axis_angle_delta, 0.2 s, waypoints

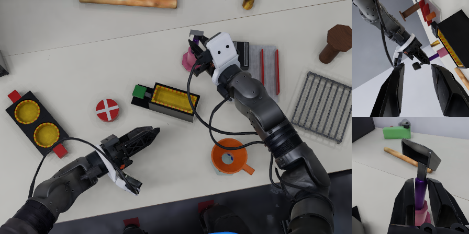R 465 -84 108, 88 41 -25, 42 -91 -1, 13. L 289 45 120, 39 -92 -10, 43 28 -86, 34. Camera 77 36 958, 26 -5 -96, -20 -98 0

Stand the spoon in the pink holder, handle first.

right position: -0.2 0.2 -1.2; rotation: -0.62 0.44 0.65 0.7; gripper: 0.0
left position: 0.0 0.0 0.0; rotation: 0.66 -0.75 0.02 0.1; gripper: 3.4
